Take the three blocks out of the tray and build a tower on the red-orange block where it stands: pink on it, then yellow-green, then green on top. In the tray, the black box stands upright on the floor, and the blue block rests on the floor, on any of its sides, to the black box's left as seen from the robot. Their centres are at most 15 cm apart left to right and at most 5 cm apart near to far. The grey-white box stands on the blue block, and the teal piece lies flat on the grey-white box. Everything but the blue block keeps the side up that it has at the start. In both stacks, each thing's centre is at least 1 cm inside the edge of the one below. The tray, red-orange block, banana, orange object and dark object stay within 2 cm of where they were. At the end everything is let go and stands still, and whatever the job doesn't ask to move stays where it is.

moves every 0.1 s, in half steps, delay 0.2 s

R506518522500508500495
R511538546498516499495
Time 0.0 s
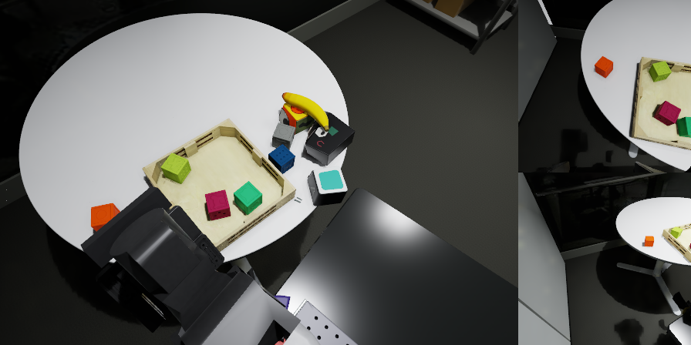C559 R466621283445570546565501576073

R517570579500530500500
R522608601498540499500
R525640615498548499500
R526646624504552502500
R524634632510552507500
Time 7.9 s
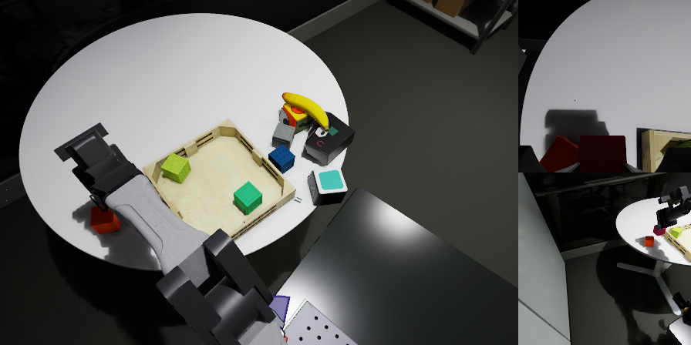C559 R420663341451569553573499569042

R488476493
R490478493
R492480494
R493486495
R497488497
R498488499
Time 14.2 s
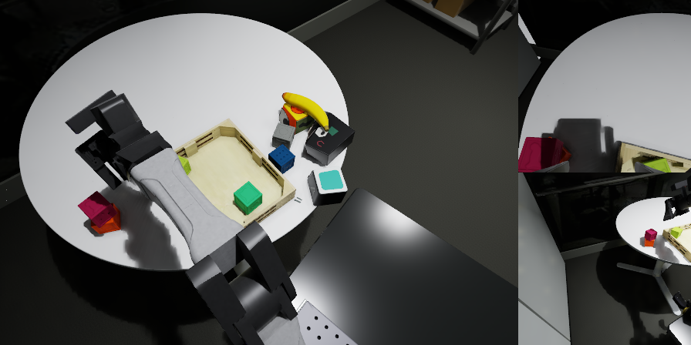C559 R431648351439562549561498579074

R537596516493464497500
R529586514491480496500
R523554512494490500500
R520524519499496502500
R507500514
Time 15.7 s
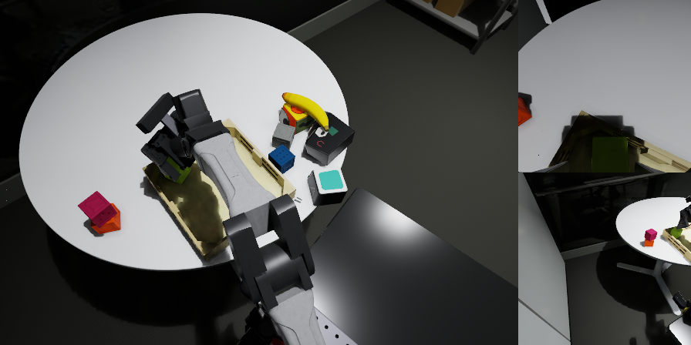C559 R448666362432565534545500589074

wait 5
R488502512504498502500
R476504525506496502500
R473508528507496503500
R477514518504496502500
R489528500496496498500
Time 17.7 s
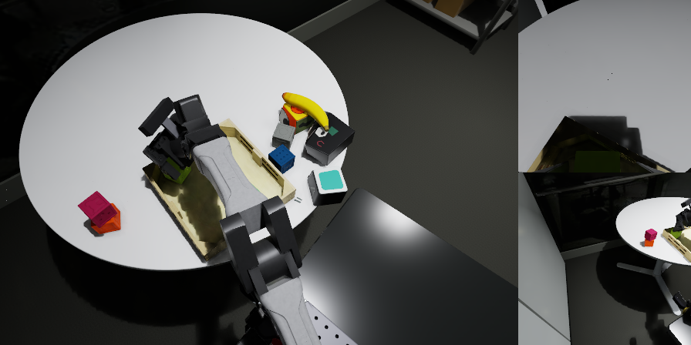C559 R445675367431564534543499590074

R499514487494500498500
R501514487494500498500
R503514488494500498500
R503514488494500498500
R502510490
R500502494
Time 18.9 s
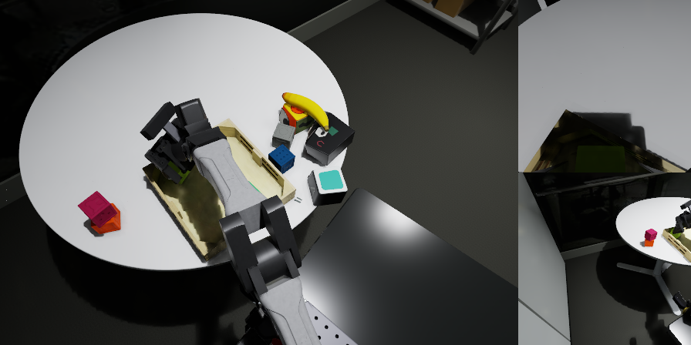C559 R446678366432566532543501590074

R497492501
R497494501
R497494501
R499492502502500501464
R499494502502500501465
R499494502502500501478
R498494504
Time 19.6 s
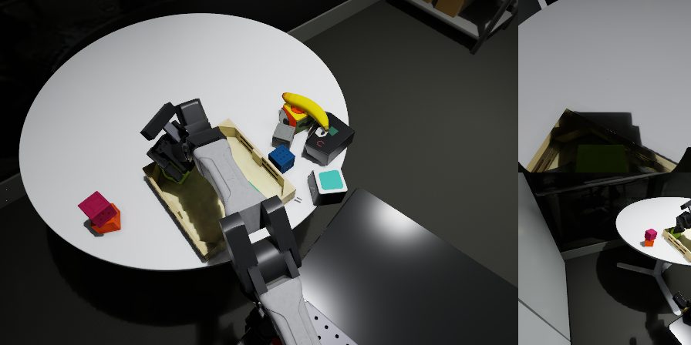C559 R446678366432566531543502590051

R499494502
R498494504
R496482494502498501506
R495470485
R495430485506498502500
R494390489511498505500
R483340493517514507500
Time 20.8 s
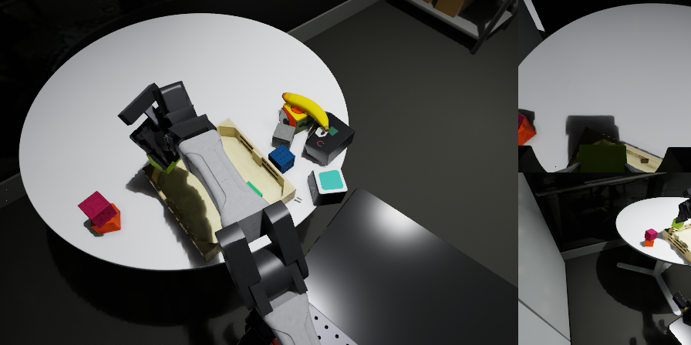C559 R441654360435563542553497585042

R421494436492544503500
R445504455496530500500
R467506475498520499500
R484508496500514500500
R497508507500512500500
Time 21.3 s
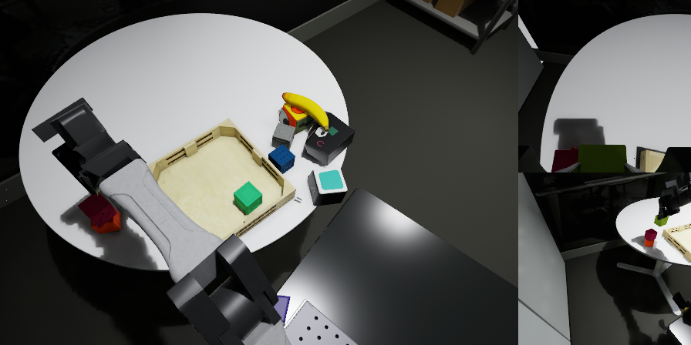C559 R417646341441563551566500575042

R502506512501510498500
R505506515501510498500
R505506515501508498500
R503506514500508500500
R501506513500508500500
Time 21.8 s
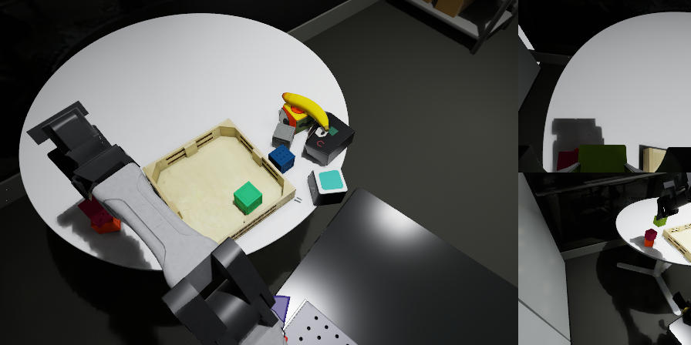C559 R416646340444563553568500573043

R502506512500506500500
R503510508
R503512503
R503508503
R501504503
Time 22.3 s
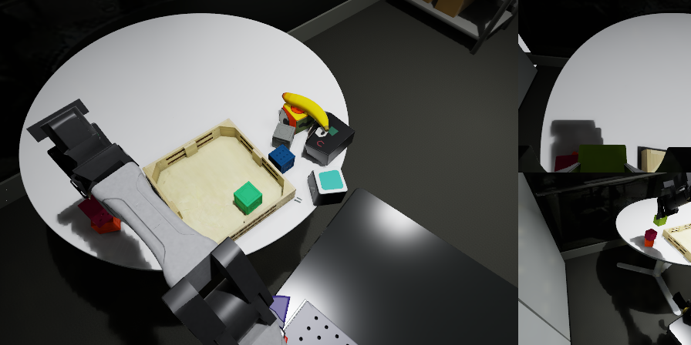C559 R416646341445563555570500571043

hold
R500494500
R500494500
R500494500
R500494500
R500496500
R500496500
R500494500
R498496499
R485494485502496501500
R470494468502492501500
R460494457502490501500
R448494443502486501500
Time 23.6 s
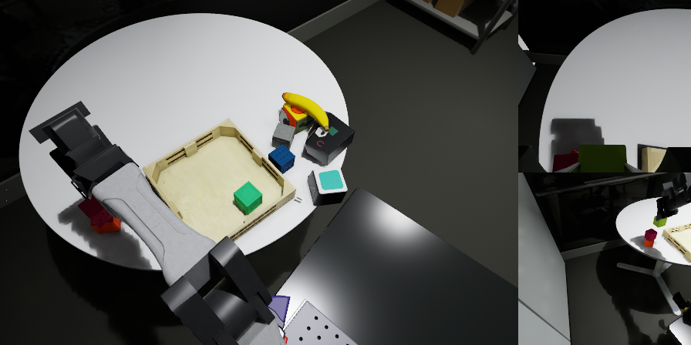C559 R416647341446564554571500571043

R453494447502488501500
R464496461502490501500
R483494480
R492494492
R497504497
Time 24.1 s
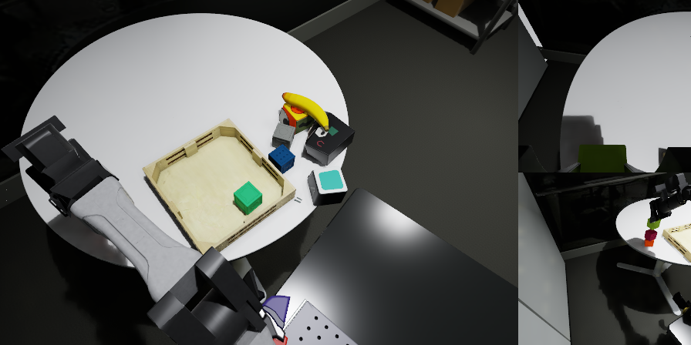C559 R408647333442564550565500576043

R498512499498500499500
R498520499
R498526499497500497500
R498530499
R498534499
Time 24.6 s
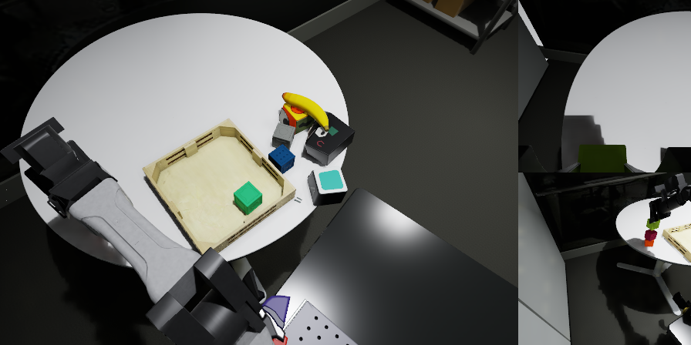C559 R408648332442564550565500576043

R498534499
R498534499
R498534499
R498534499
R498534499
R498532499
R498524499
R496510500
R495494502
R494488504
R496490500
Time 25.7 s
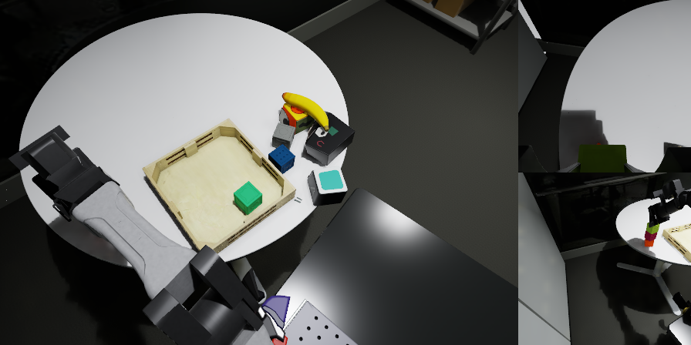C559 R408654332444567548565500576043

R498490499
R498492499
R498492499
R498492499
R498492499
R498492499
R498494499
R500494500
R500492500
R500494500
R500494500
R500504500499500497500
R500516500
R501522498497500497500
R503534497494500493500
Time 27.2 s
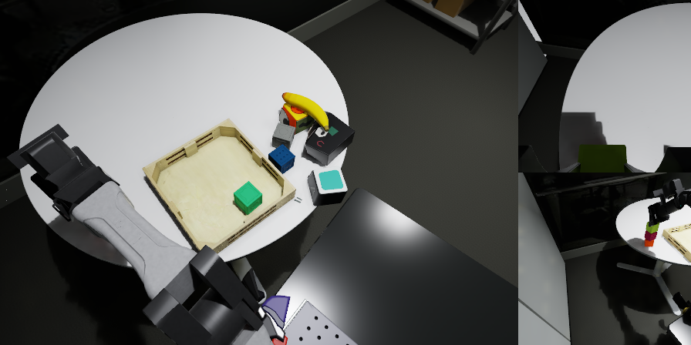C559 R408653332443566549565500576043

R503532497496500494532
R503528497496500494532
R505518498495500496521
R503512497
R503492497498500499500
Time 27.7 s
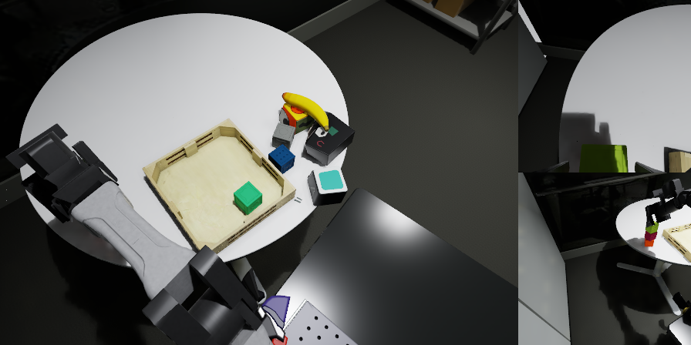C559 R407653333443565549565500576075

R506478496500500500500
R512458492501500503500
R512428492506500507500
R513402490509498510500
R515376489512498514500
R556380496511502511500
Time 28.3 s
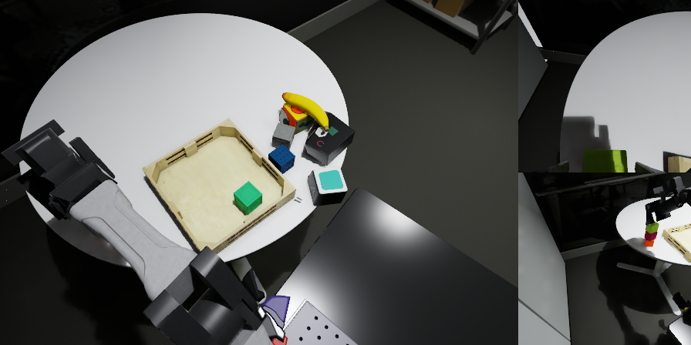C559 R406649333441563551565500576074

R599402503507506505500
R633438509504506502500
R644462524
R648490530507498503500
R638504522509492504500
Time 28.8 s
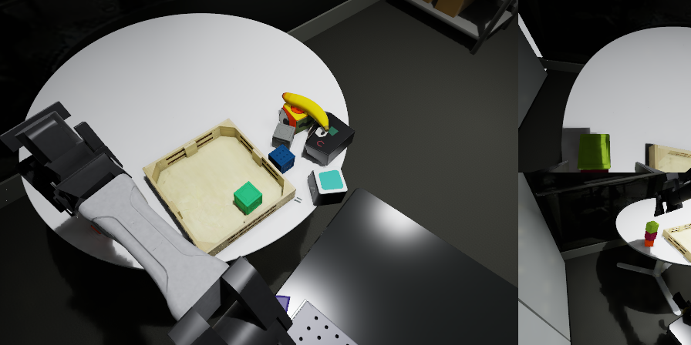C559 R419635332441559555568500573074

R628520511513486505500
R622524508517482507500
R622532510520480509500
R624538515524480510500
R627544519526484511500
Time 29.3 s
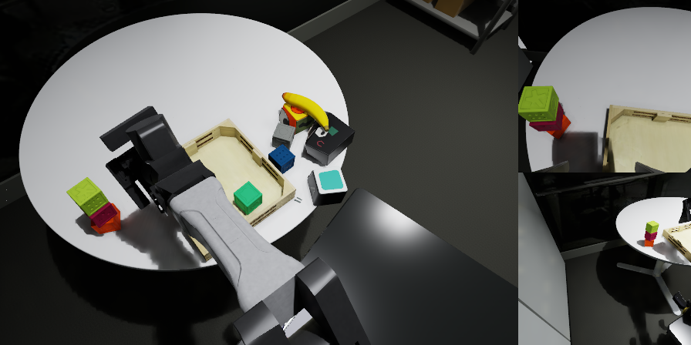C559 R450644336444561556571500571074

R627544519527484509500
R615538516525488508500
R604528516524490506500
R585518514517494505500
R573516512512500503500
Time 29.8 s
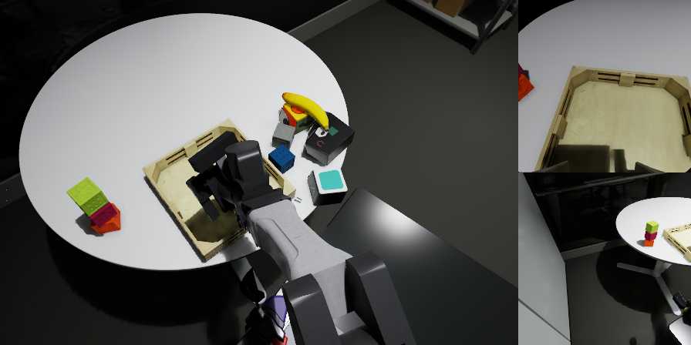C559 R479661339444558559571499570074

R554516506506500500500
R545526495500500500500
R526526489
R515526485496494498500
R508524482496492498500
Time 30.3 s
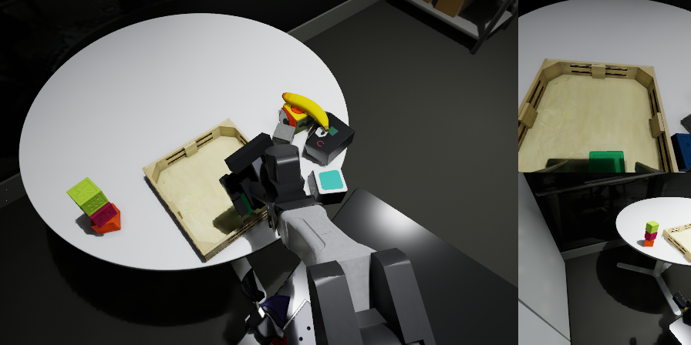C559 R492663343446554565575496566074

R506526481496492500500
R506526481496492500500
R506526481496494500500
R505524483496494498500
R502516490
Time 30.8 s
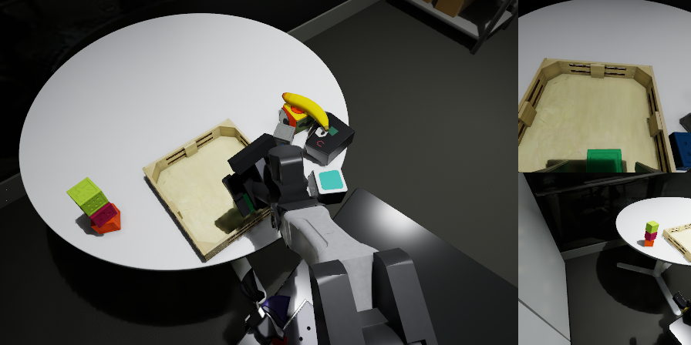C559 R493664342445554564575496566074

R499508497
hold
hold
hold
hold
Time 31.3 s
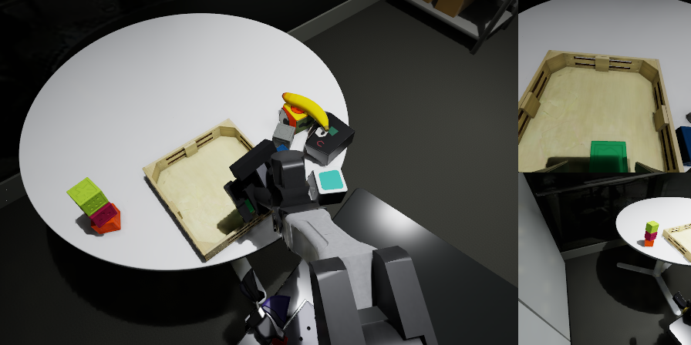C559 R493667341444555562573497568074

hold
R496502516
R488504529500500500500
R485502539
R484488548506498500500
R490490535504498502500
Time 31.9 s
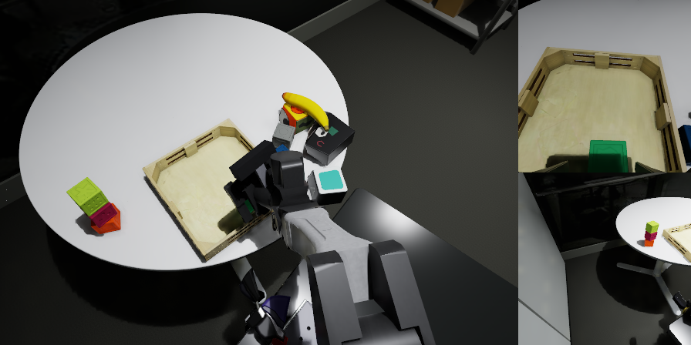C559 R493669342444556561573498569074

R493500521500498500500
R494518508496498500500
R492526503494498500500
R492524503494498500500
R493518506496500498500
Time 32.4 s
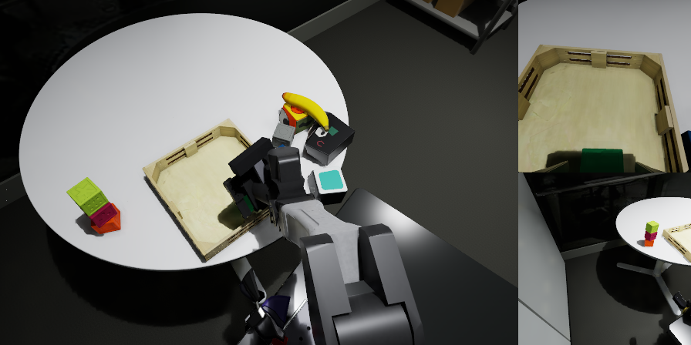C559 R493673345444558560572499569074

R494506508498500499500
R493500510
R495494513
R495490513
R495488513
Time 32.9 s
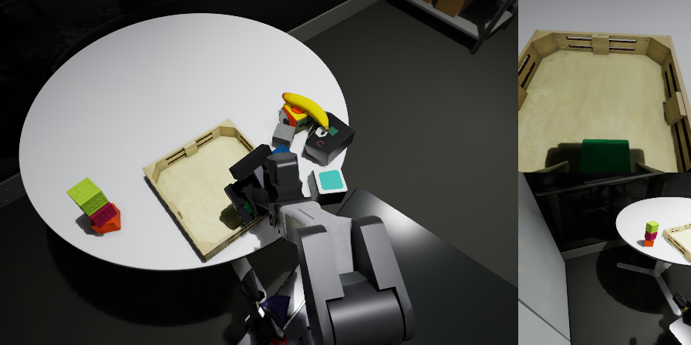C559 R493679343444561557572502569074

R494486515
R494486515
R496486516
R496486514
R497488512
R500494506
hold
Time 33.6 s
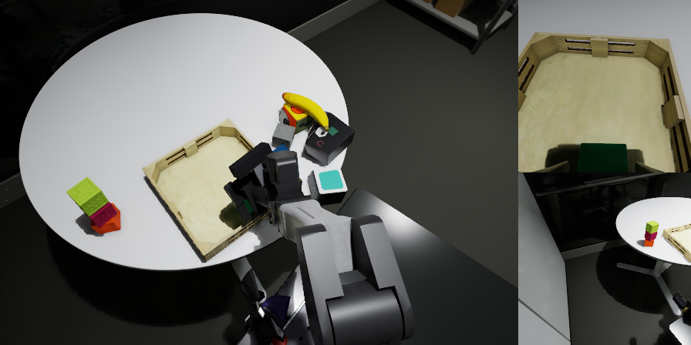C559 R493678345444560558572501569074

hold
hold
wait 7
R501500498498500499464
R500496500498500499464
R498464499504500500478
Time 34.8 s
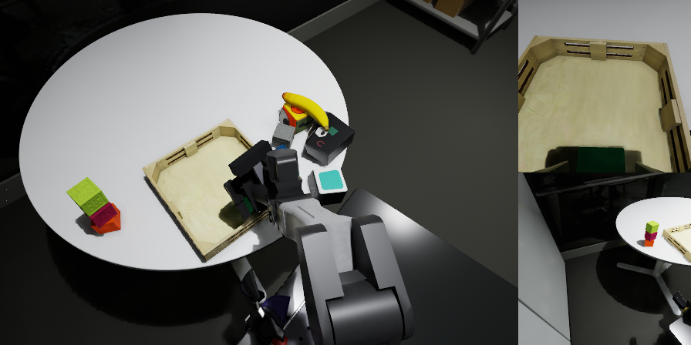C559 R492677345444559558572500569067

R499436497510500502495
R497382497518502503495
R496328498526506505495
R456304497526506506505
R417314491517506507500
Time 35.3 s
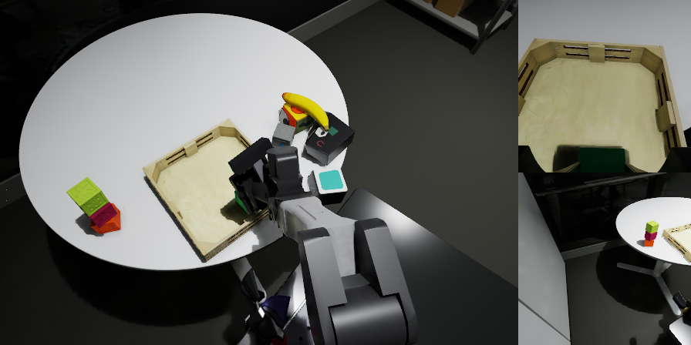C559 R493672346445559560573499568044

R371360482498502506500
R352404470484502502500
R354430464477506499500
R363454466472512495500
R374480470470516494500
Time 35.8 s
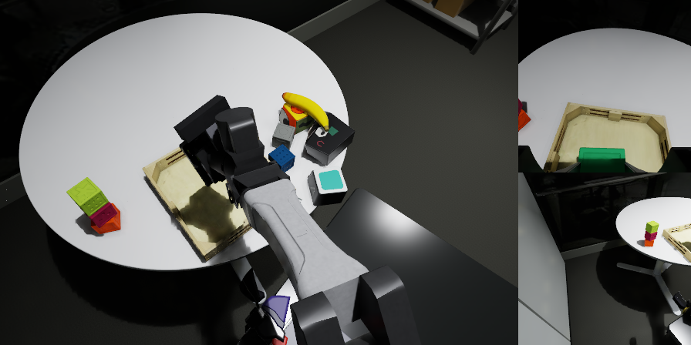C559 R469638347441549565571493570044

R381498469469516491500
R389512470473514491500
R390516473480512491500
R406526475485506494500
R418530478489502495500
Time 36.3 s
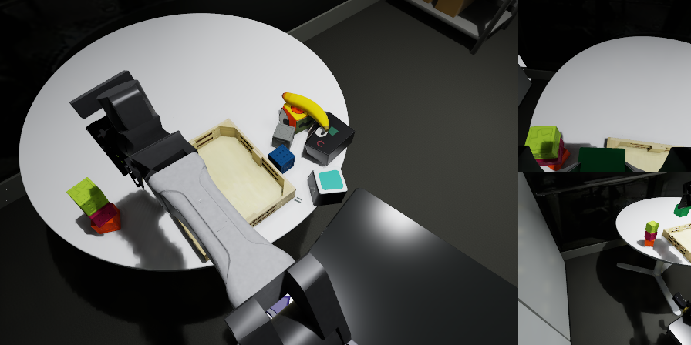C559 R436628343442554561572498570044

R442532484491500496500
R456528492494500498500
R480518496
R493508497
hold
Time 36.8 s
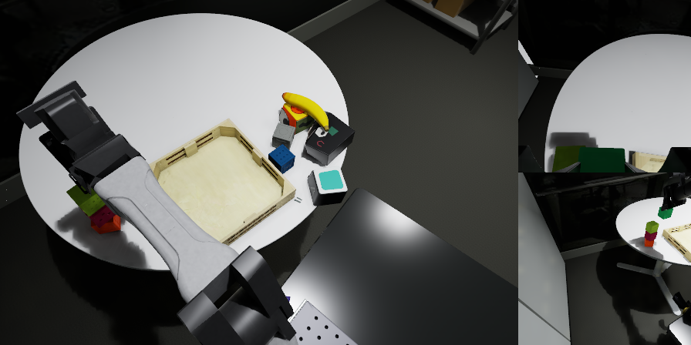C559 R419632340442557558570498571044

hold
hold
R502502496
R502504496
R501502498
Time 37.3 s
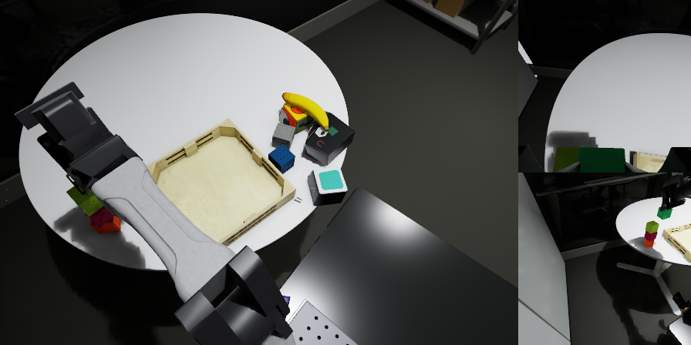C559 R419632340442557559570498571044

hold
hold
hold
hold
hold
